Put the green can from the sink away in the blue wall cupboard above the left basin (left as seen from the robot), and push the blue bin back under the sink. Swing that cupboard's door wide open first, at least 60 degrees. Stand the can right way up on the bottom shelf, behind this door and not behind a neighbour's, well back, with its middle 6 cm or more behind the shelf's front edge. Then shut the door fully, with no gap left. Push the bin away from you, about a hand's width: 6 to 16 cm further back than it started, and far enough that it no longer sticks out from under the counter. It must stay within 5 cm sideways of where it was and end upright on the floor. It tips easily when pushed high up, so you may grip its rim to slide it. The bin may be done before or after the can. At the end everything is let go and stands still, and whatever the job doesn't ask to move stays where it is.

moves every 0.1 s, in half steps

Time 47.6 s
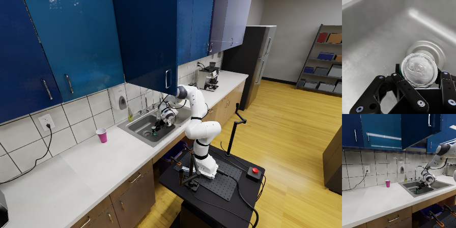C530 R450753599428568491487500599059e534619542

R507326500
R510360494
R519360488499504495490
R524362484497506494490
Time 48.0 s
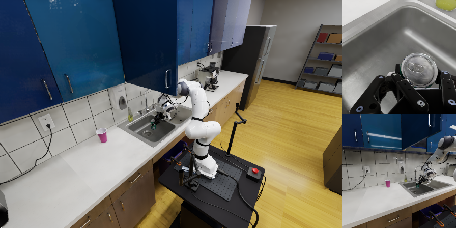C530 R449732601427568492488498599059e537607533

R531350483496510495490
R534334485497512498490
R541326485498516499490
R547324483498520499490
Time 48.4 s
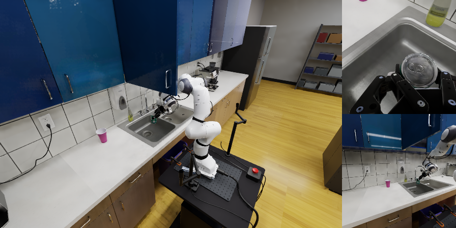C530 R451711601425567496493498600059e540596520

R551326481498522499490
R552328479498522499490
R552328479497522501490
R551328481497524501490
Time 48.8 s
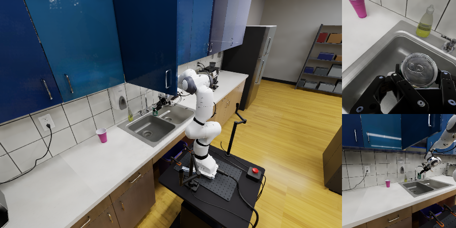C530 R457688600424565503502498600059e545586504

R551328481499524502490
R550328483499524502490
R548328482499524502490
R547328483498524503490
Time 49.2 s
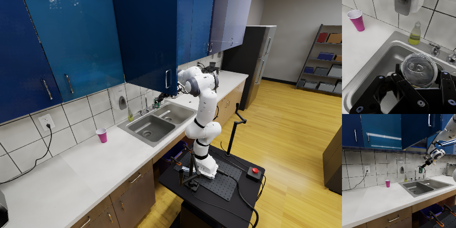C530 R461668599424564510511497599059e549582489

R545328487498524503490
R541328489498524503490
R536328493498526503490
R532324498498526503490
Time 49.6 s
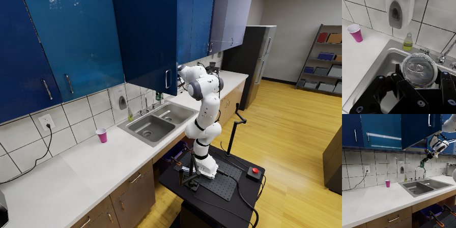C530 R467642597424562520523497597059e552581473

R526318504499526506490
R521314508499524506490
R518314513499524506490
R514314515498524508490
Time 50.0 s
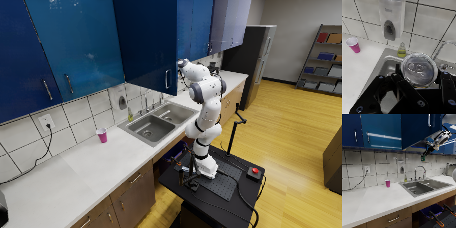C530 R470619596425560528533497594059e552582464

R511314520498524508490
R507314523498526508490
R506360522497520505490
R504360521497520505490
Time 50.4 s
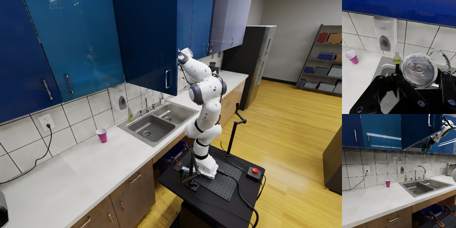C530 R471598598427558535541498591059e552582462

R503354523499520506490
R503332527499524506490
R500314528500524507490
R499356525499518506490
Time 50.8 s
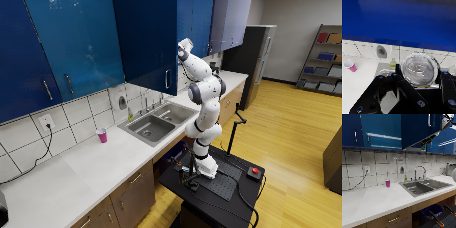C530 R472579598429557542549497587059e551582463

R499354530498518508490
R501350533498520508490
R503376534498518508490
R502406529498512508490
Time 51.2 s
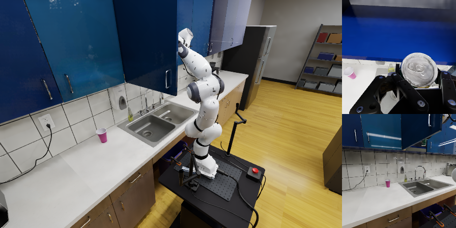C530 R471564599431556546555498584059e550581467

R501440526499508506490
R502460524499506506490
R502464520500506504490
R502464517500506504490
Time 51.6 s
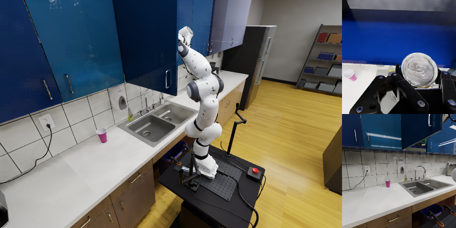C530 R472561601431556546556499583059e550581470

R502464513500506504490
R500470507
R499480502
R498490499
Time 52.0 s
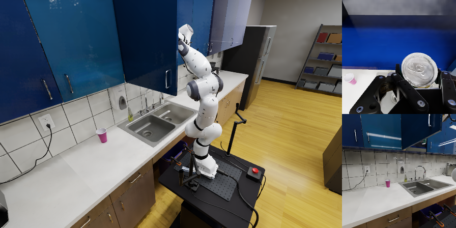C530 R472557603431555548558501582059e550581472

hold
R501504498
R501504498
R501504498
R501504498
R501504498
R501504498
R501504498
R501504498
R501504498
R501504498
R501504498
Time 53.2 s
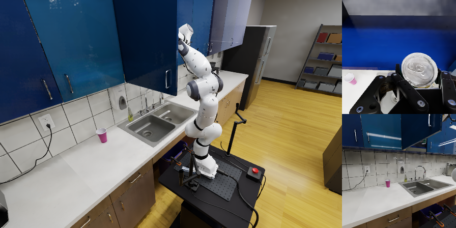C530 R471557603431555548557501582059e550581472

hold
hold
hold
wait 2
R478500517
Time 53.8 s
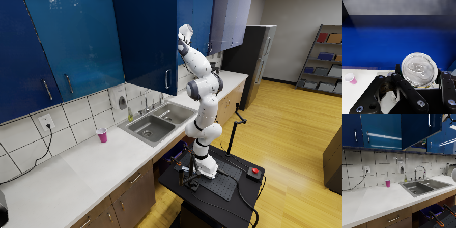C530 R471558602431555548557501582059e549581473

R454504535
R433504556
R440500555
R434492566
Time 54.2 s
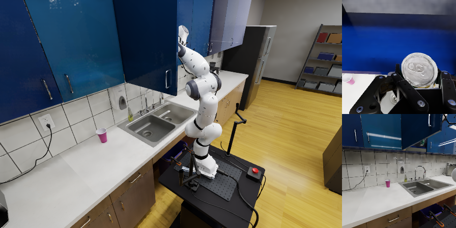C530 R464561606433556548557499582059e548581477

R432486572499500506490
R422484577500500507490
R434480566500500507490
R432482564499500509490
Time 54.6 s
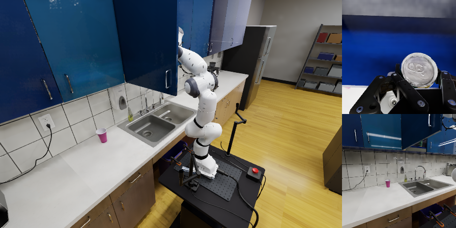C530 R456562613434557548558498582059e547582487

R434480561499500509490
R433480556499498509490
R436482550499498509490
R442482547499498509490
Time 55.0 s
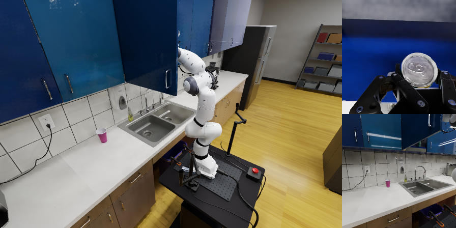C530 R450562619434557549558497582059e546584496

R450482542499498509490
R459482534499498509490
R466488526499500509490
R472496521498500508490
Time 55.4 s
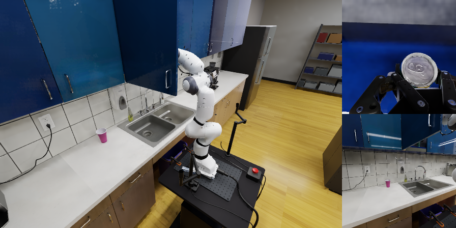C530 R447562622433556548557498582059e544586502

R472502516498500508490
R472504516499500506490
R473506514499500506490
R474508513
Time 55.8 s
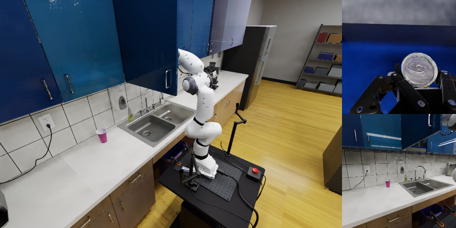C530 R446563623433556548558499582059e544586502

R477508512
R477508512500500504529
R478508510500500504529
R478508510498500503529
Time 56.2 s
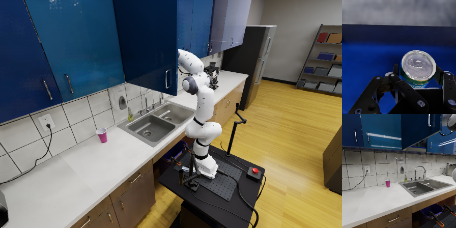C530 R445562623432555549558499582070e544586503

R479510508498500503522
R483510509498500503513
R488506509
R496502507
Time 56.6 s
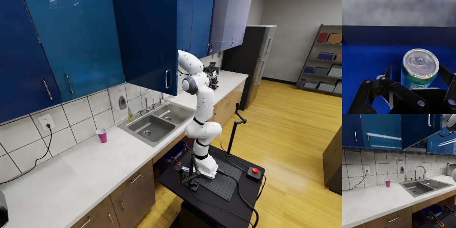C530 R443564624431554548557500582088e543587504

hold
R503494499
R504494498
R503496499
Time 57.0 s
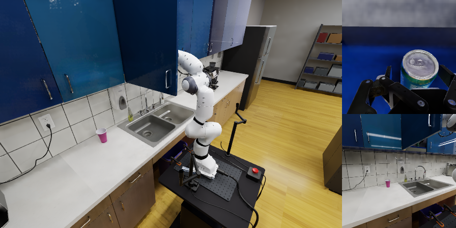C530 R443564625431554548558500582088e543587504

hold
hold
hold
hold
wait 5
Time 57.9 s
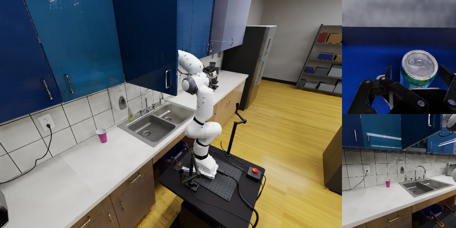C530 R443563625431554548558500582088e543587504

hold
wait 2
R526496483
R550494467
R574492448
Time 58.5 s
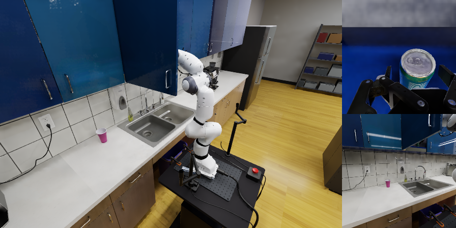C530 R445562624430554548557502582088e544586503

R572496449
R576500438503498495500
R576506429506498494500
R581508422507496492500
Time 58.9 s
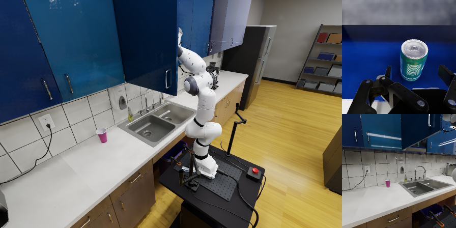C530 R454559617430553547556501583088e547583493

R570514437507498492500
R565512429510494492500
R560510422514492492500
R561506413517488491500
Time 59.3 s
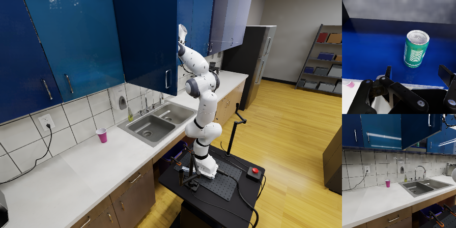C530 R461557607429554546553496585088e548581481

R552508426514492492500
R553506422514492492500
R552506419516490493500
R555506414517486491500
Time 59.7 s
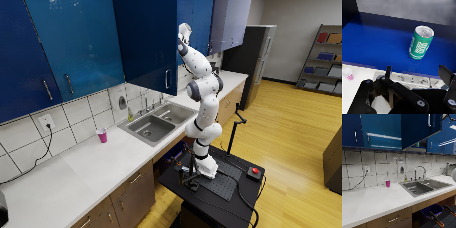C530 R467555598429553546549490586088e550581471

R547508428515488495500
R546506425515488495500
R544504421517486494500
R548502414518484492500
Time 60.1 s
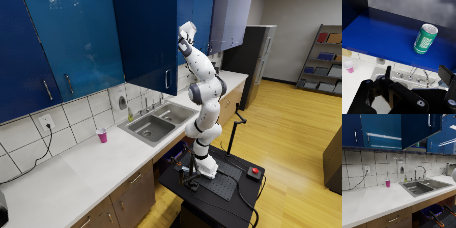C530 R474552586429553546542481589088e552582461

R540504428515488495500
R540504424516488496500
R541504422516486496500
R545502415517484494500
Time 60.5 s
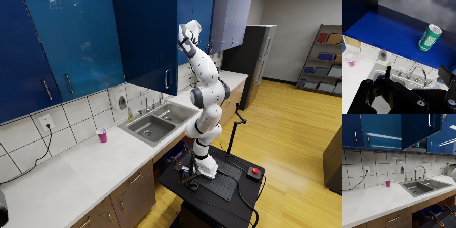C530 R479550577428553545537474589088e554584453

R537504429514486496500
R538502427516486496500
R537502425516484496500
R541502418519482495500
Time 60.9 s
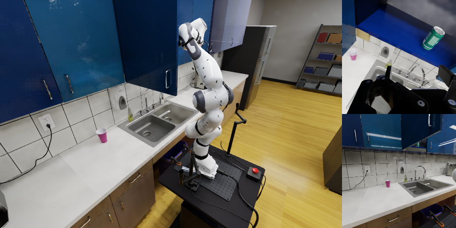C530 R486547565427552544530466589088e557587445

R533504431515486497500
R534502430516486496500
R535502425516484496500
R539500418519482495500
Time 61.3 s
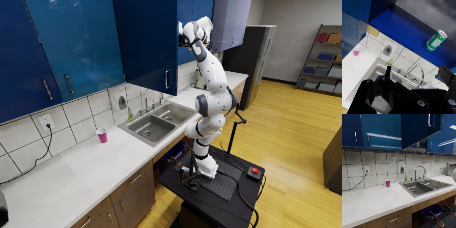C530 R491545556426552543524461589088e559590439

R531502435516484496500
R533502431516484496500
R534502430517484494500
R538500423518484492500
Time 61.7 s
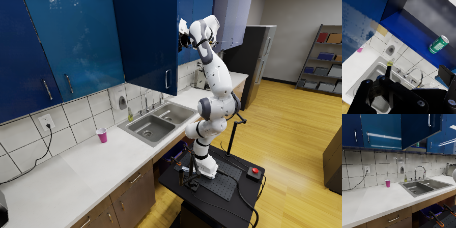C530 R497542544424551541516453587088e562593433

R532502438517486494500
R534502434518486492500
R536500431518486492500
R539500426519484491500
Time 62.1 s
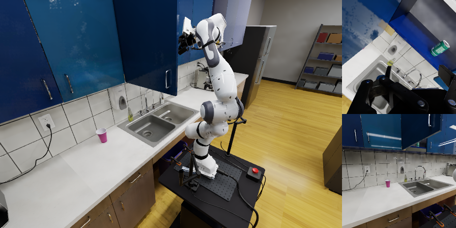C530 R503540533423550540509447584088e566596429

R531500439516486493500
R533496436518486492500
R533492431518486492500
R537488425519484491500
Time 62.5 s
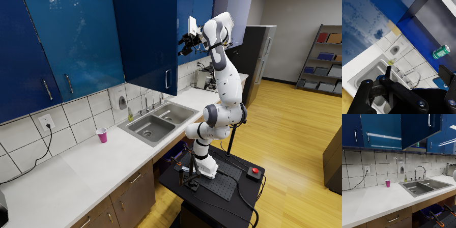C530 R509538523422550538502441581088e569600425

R529490438517486491500
R530488437518486492500
R531488435519484491500
R536486426520484489500
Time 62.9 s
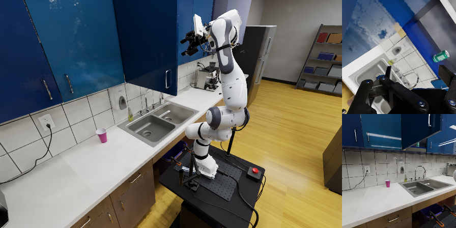C530 R513536514421549537497437577088e572602424

R530490441517486491500
R529486436518486492500
R528486433519486491500
R531484423522484490500
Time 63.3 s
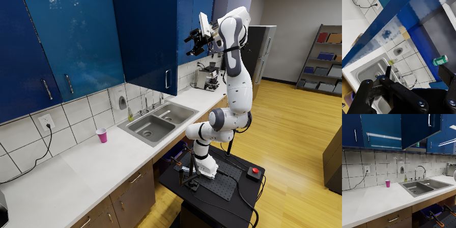C530 R520533502421550535489431572088e576604423

R525486438518486492500
R513480434519488491500
R502476429522490490500
R493472422526492487500
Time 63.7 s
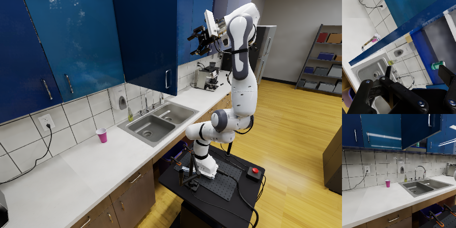C530 R524530491420549535484426566088e578605422

R488476437520494489500
R475474436523496488500
R461470436523498488500
R450466431524500486500
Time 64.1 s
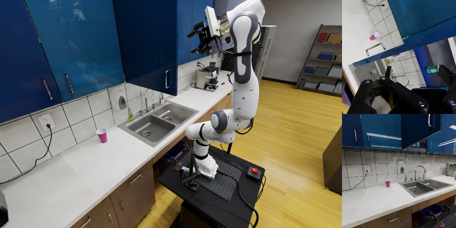C530 R523527482421549538480422559088e578606422

R457472447520500489500
R454470448520502489500
R451466448519504491500
R444460442520506489500
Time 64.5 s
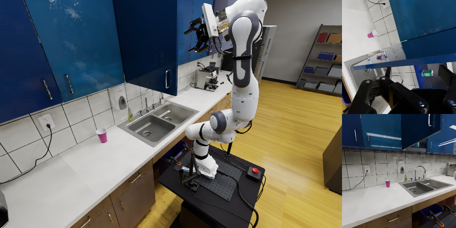C530 R517522470423548543476417550088e576605422

R449466456517506491500
R432468478517506491500
R414468501515506490500
R402468512515506490500
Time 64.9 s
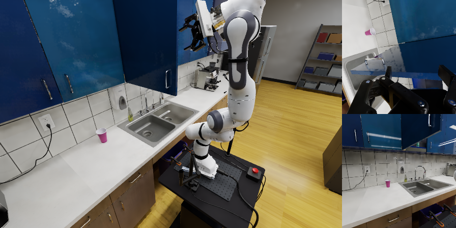C530 R511519463425547547474414544088e573603422

R401470542512506495500
R408474566510504499500
R414480584507504500500
R433488570
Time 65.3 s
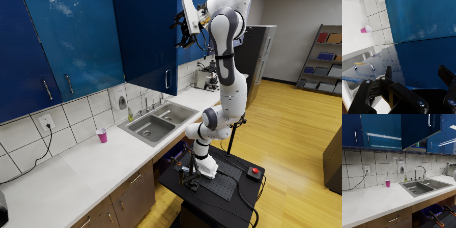C530 R499516470428548550473414543088e567600425

R452492578506500501500
R467494587508498502500
R476496600510498503500
R480500586508498502500
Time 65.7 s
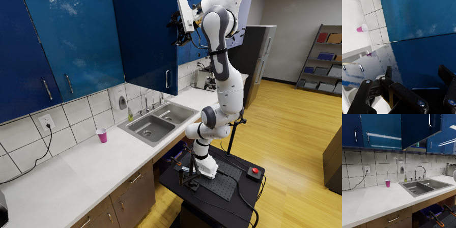C530 R496516480427547550474414543088e565598426

R487502594508500502500
R490500601510500503500
R489500610510500503500
R489500593510500503500
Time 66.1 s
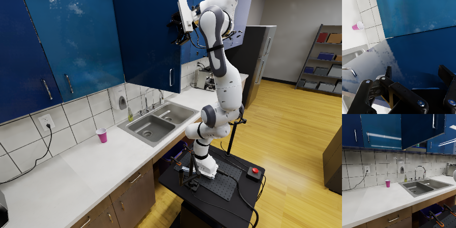C530 R496515491426545550475413542088e566598427

R490502596509500505500
R492500600510502506500
R496500606510502506500
R494502589509500505500
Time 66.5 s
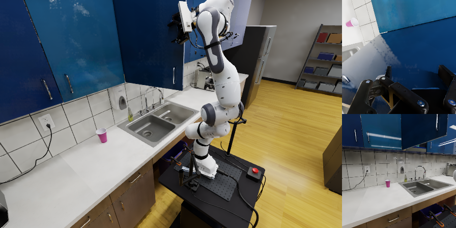C530 R497515503426543551477412542088e566597429

R494502594509500505500
R492500597509500508500
R491498606511500509500
R491500590509500508500
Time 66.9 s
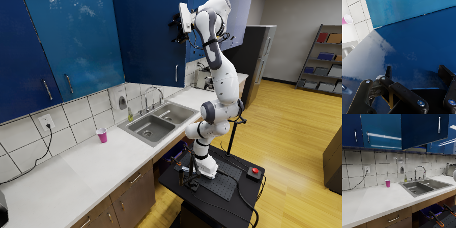C530 R497515517424540552480411541088e565595431

R489502593509500508500
R486500599509500508500
R487500606509500508500
R489500591510502506500
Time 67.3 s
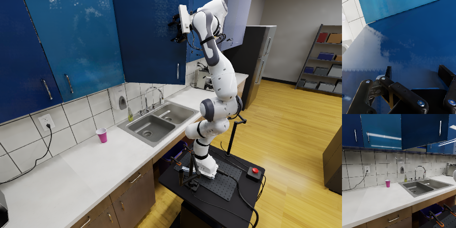C530 R496515528423538552483410540088e565593434

R486500596509502508500
R480500597509502508500
R476498604509502508500
R479500587510502506500
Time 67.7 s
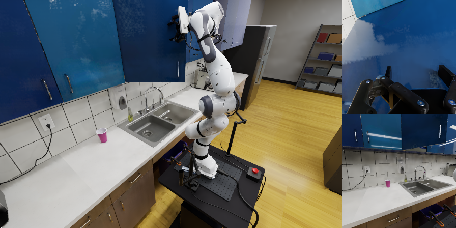C530 R494515540422535553486409539088e564590438

R473500593509502508500
R468500595509502508500
R464500602509502508500
R468502586510502506500
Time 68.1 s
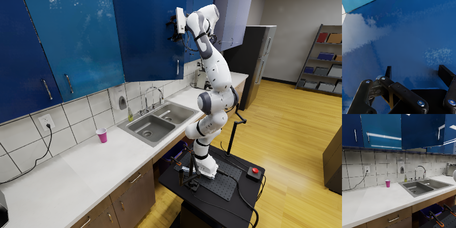C530 R491515552421531553489408538088e562588444

R465500588510502506500
R459498590509502508500
R453496595511502509500
R461496582509502508500
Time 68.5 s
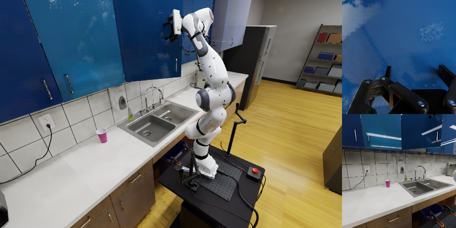C530 R486516562420529553491407537088e561586449

R458494584509502508500
R452492586509502508500
R446488589511502509500
R455488576510502506500
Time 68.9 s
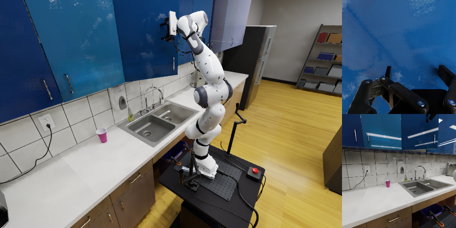C530 R479517573420525554495407535088e558583456

R450490577509502508500
R445488579509502508500
R437486584511504509500
R447488571509502508500
